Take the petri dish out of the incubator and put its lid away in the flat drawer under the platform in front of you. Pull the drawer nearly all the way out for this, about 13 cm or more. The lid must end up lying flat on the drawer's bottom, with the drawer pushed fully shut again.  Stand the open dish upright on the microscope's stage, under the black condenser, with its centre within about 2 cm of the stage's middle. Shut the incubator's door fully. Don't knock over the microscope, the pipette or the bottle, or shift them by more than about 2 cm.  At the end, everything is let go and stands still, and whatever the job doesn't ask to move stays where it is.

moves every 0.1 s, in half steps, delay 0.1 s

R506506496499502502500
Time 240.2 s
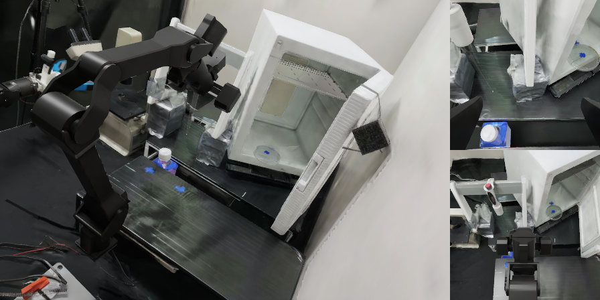C533 R511583440538564567587501450086

R518522483496510507500
R534544463493518515500
R544564443493528521500
R553580423491536527500
R553592404491544533500
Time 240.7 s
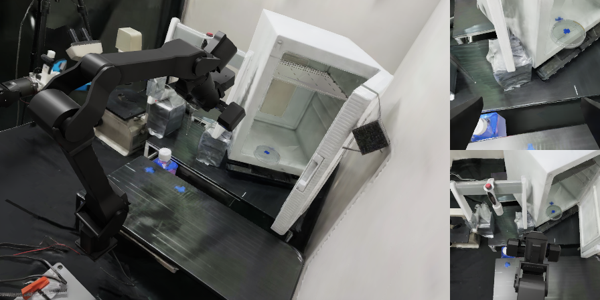C533 R520595429541573555574508434086

R548598388492552537500
R533604378495556540500
R518606371498560544500
R499604371502562545500
R482598378504564544500
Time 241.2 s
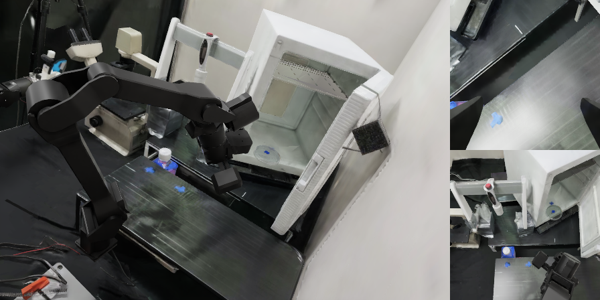C533 R527621398533588533527524407086

R467588390507564540500
R456578405510560539500
R450568424513554536500
R450556441513548530500
R455544459511540525500
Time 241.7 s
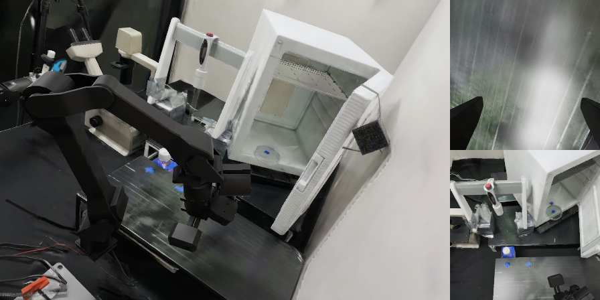C533 R517639375518595527469531410086

R465530473509532518500
R480516485505518510500
R493506496501506503500
hold
hold
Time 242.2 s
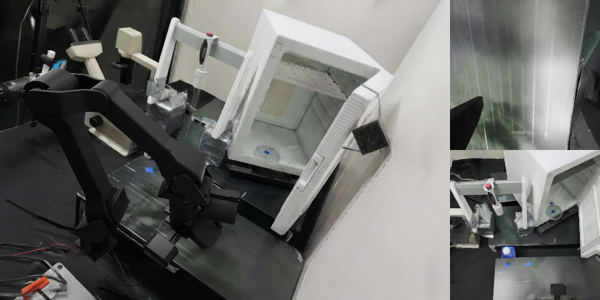C533 R512644372513595528454531417086

hold
hold
R501506498501498498489
R501514498500498500489
R499516496
R499514497502500501505
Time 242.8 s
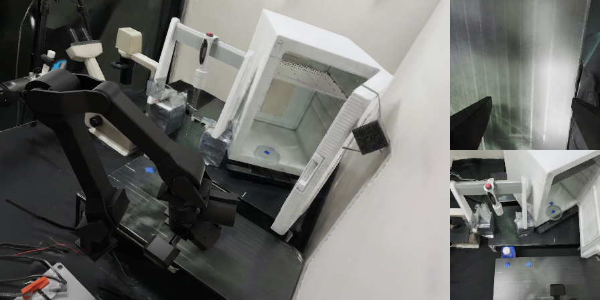C533 R512646371514595528454531417077

R499512497
R501510498
R501510498
R501510498500498500500
R499510497
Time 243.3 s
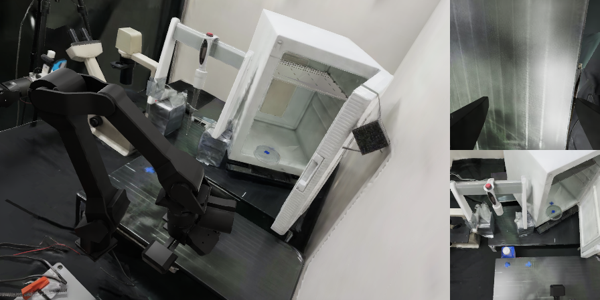C533 R512648370514595529454532417075

R499508497
R500508500
R501508503
R501510503
R499506502
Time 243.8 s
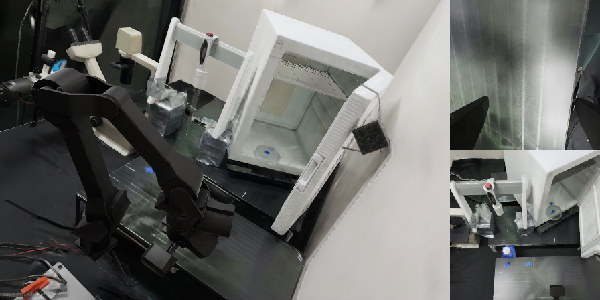C533 R512650370513595529455532416075

R500508500
R500508500
R500510500
R501506503
R497506501
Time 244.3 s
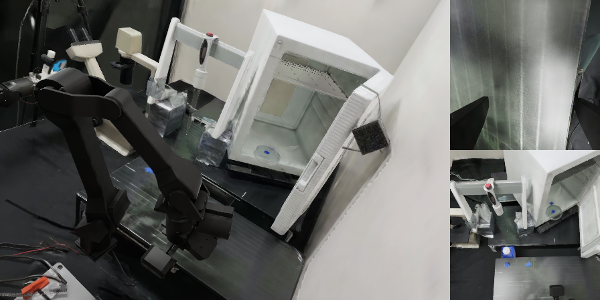C533 R512652370514595528454531417075

R497504501
R499504502
R499504502
R497504501
hold
hold
R497504501
hold
hold
hold
hold
hold
R499504502
R499506502
R497506501
R499506502
R499504502
hold
R499504502
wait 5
R499504502
hold
hold
R494504492
R491506484
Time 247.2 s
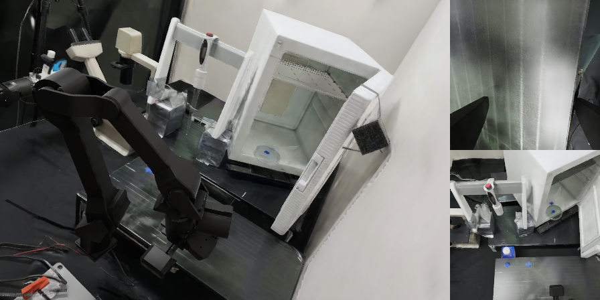C533 R512652370515595529454532417075

R487504477
R484504473
R482504471
R482506473
R482506473497498501500
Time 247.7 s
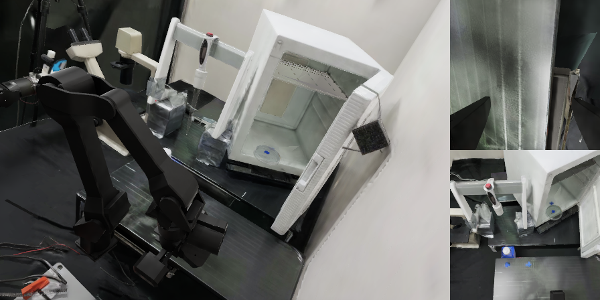C533 R509652365515594530455534417072

R484504471
R486504474
R486504474
R484504471
R484502471
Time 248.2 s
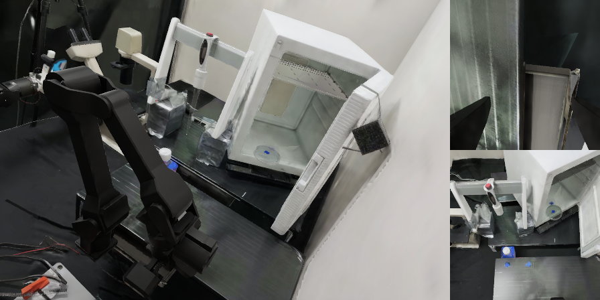C533 R505652358515594530455534417072

R484504473
R486504472
R484504471
R484504471
R487502475
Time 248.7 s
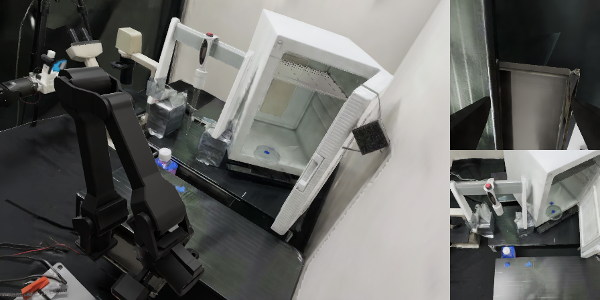C533 R501652352515594530455533417072

R487502475
R487504475
R486504472
R486504472
R486502472
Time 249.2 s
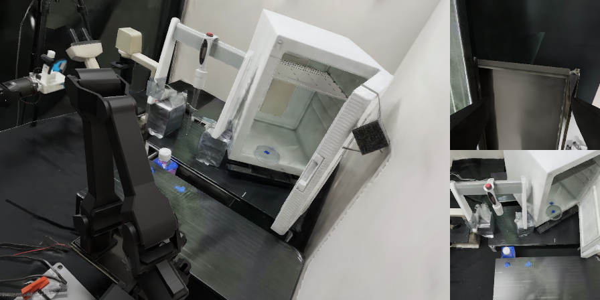C533 R498652346515594530455533417072

R484502471
R486502472
R489504477
R489502477
R487502475
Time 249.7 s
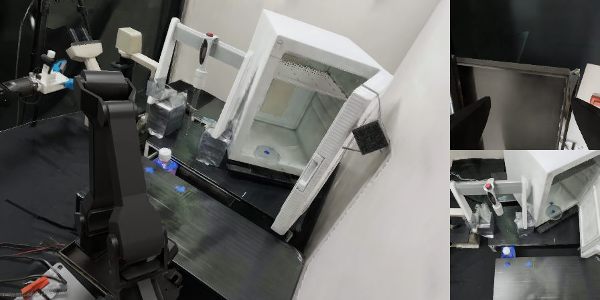C533 R495652339514595529455533417072

R490504480
R496498488
R499490496
R501482498
R502474501
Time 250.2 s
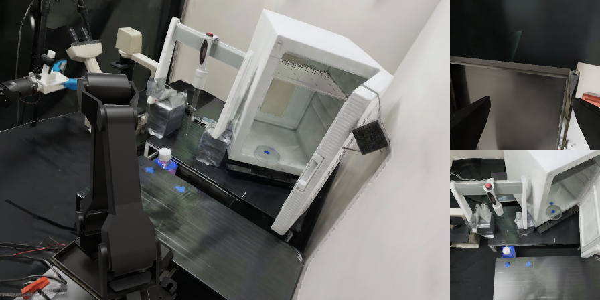C533 R494651336514595529455532417074

R501470503
R501470503
R503470503
R503470503
R502468501
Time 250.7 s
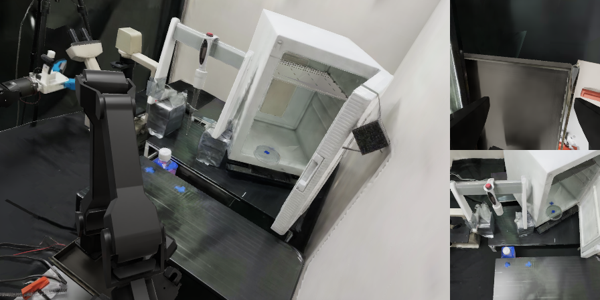C533 R494643337514595529456532416074

R502476501
R502488501
hold
hold
hold
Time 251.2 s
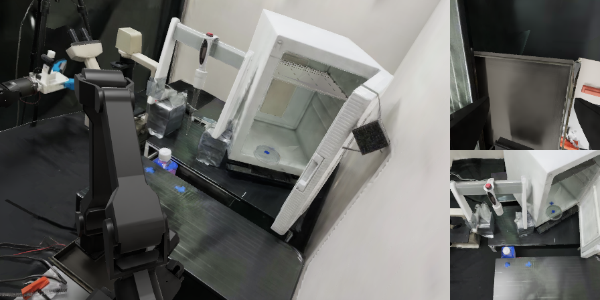C533 R494640337514594530456533417074

R505500497
R514500496495494496500
R529502495489488494500
R546502496484482490500
R561500501480478485500
R573498508479472480500
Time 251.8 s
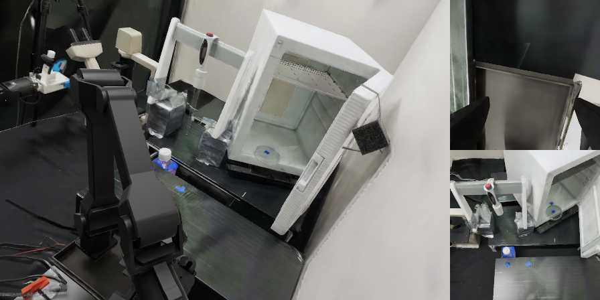C533 R503641337517596522468526409074

R587492517479468476500
R599486531479464470500
R607476551480462466500
R609468572484460461500
R603460594489456458500
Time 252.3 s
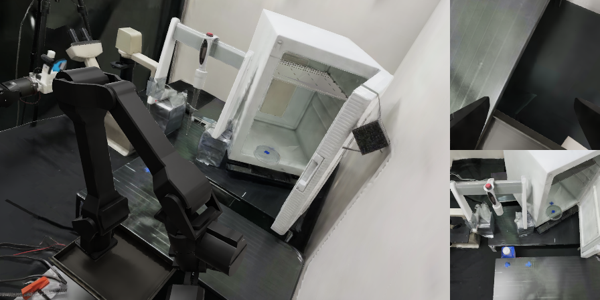C533 R527637347537592514504513401074

R593452612493456458500
R581446629499456458500
R564440642504456457500
R543436647510456459500
R523434645512458464500
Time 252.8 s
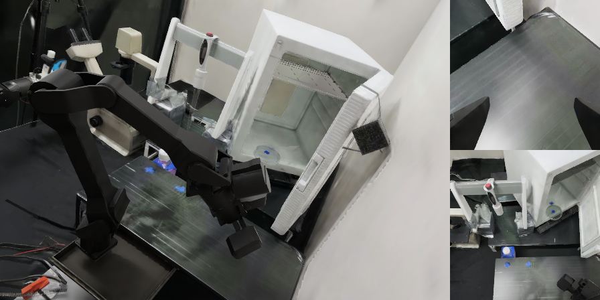C533 R546623379560573533544504410074

R504436639515460467500
R489440627516464472500
R480446609515470475500
R476456589512474483500
R481466563511480487500
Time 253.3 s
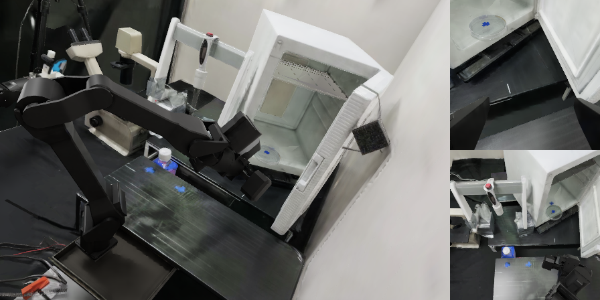C533 R544609409561553559569501428074

R488482536506490494500
R493494515
hold
hold
hold
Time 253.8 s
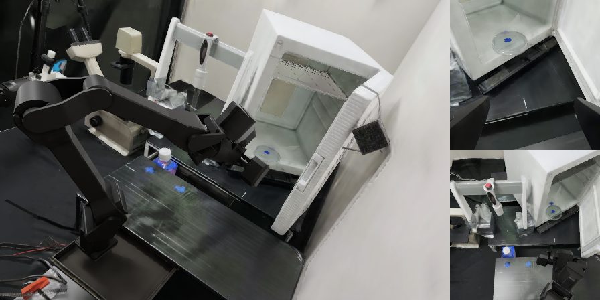C533 R542607414560549563572501431074

hold
R503498503
R509496510496496501500
R519492519492492504500
R528490529490490505500
R534492537489488507500
R542494546487484508500
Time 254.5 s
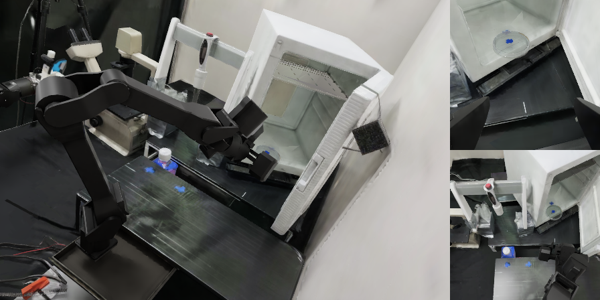C533 R547605419554555564576499435074

R548500552484482509500
R550506557482480509500
R552514560482478509500
R549522563482478511500
R548530565484478509500
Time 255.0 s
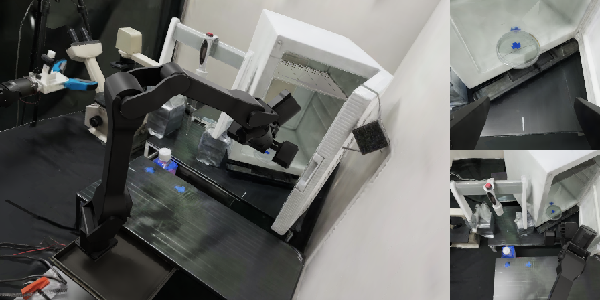C533 R560607433538568563587497450074

R541536567484476509500
R537542561484476509500
R530546556486478510500
R523546550489482507500
R517544544491484508500
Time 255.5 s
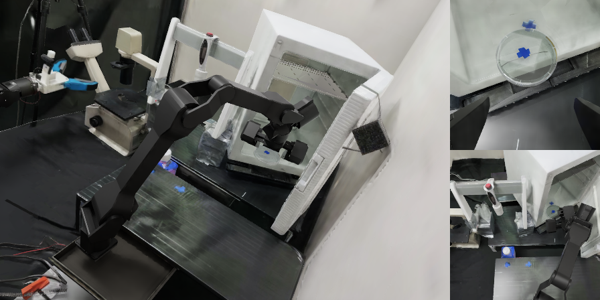C533 R568618448520578559595500467074

R512538534492486506500
R507532523494488504500
R504520514497494503500
R502508507
hold
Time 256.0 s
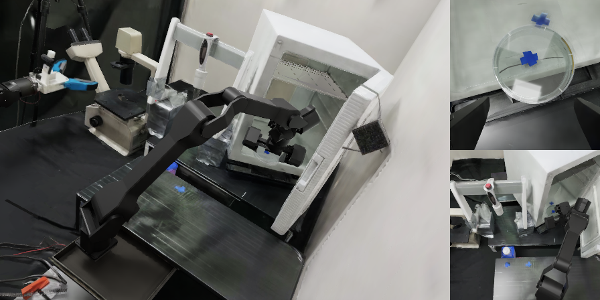C533 R570625453513581557597502475074

hold
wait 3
R501508504503502499509
R502514507505504497509
R504516508507506498505
R502512507507504498500
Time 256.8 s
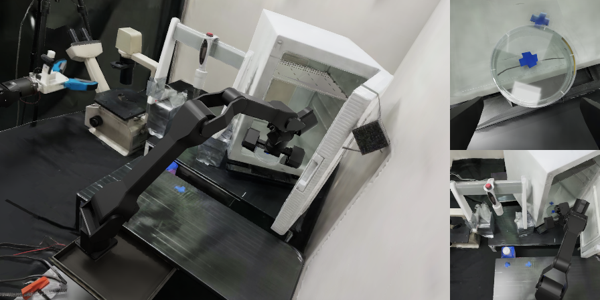C533 R570627454515580558596502473085

R503512505505504497500
R503510505504504499500
R503508505504504499500
R501508504504504499500
R501508504
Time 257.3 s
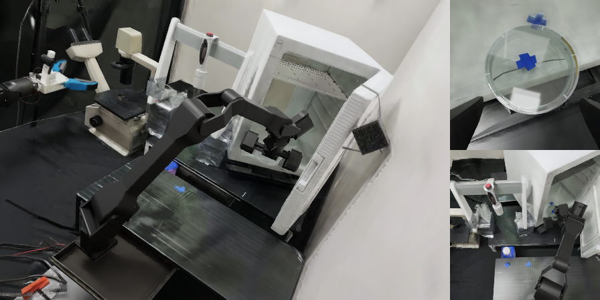C533 R570630456518577561595502470085

R501506504503502499500
R503508505504504499500
R503508503504504499500
R501506503
R501504504
